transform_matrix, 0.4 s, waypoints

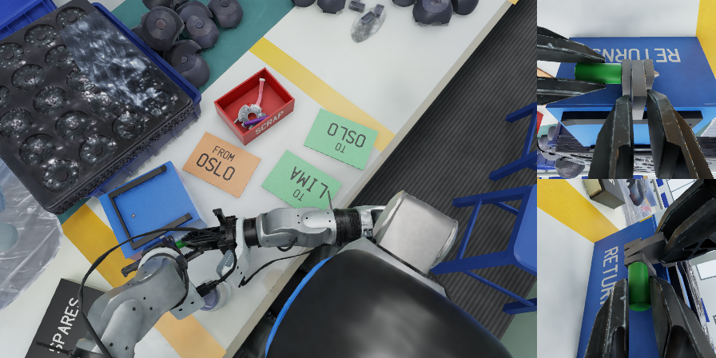R 264 29 73, 72 67 -18, 42 -22 88, 13. L 284 56 98, 40 -18 -90, 42 91 0, 8. Camera 102 10 690, 18 -25 -95, -82 -57 0
right matrix: -0.545 0.424 0.724 0.264 0.713 -0.220 0.666 0.029 0.441 0.879 -0.182 0.073; gripper: 0.013
left matrix: -0.813 0.422 0.402 0.284 0.381 0.906 -0.182 0.056 -0.441 0.005 -0.897 0.098; gripper: 0.008

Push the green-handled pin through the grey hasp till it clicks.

right matrix: -0.547 0.424 0.722 0.264 0.708 -0.226 0.669 0.031 0.447 0.877 -0.177 0.074; gripper: 0.026
left matrix: -0.816 0.430 0.387 0.282 0.389 0.903 -0.184 0.056 -0.429 0.000 -0.903 0.097; gripper: 0.000
